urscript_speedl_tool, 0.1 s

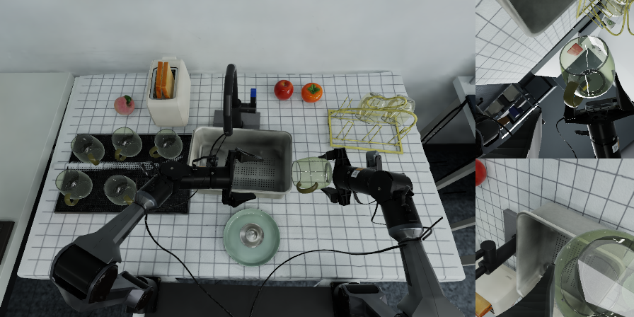R 224 717 289, -32 83 47, 12 52 -84, 83. L 28 697 270, 93 35 12, 16 -67 73, 100. Camera 937, -2 91 42, 100 2 0

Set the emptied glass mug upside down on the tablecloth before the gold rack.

speedl(in_tool([0.084, 0.006, -0.019, -0.05, 0.03, -0.37]), a=5) # right
rq_move(148) # right
speedl(in_tool([0.007, -0.070, -0.090, 0.08, 0.25, 0.29]), a=5) # left
rq_move(0) # left
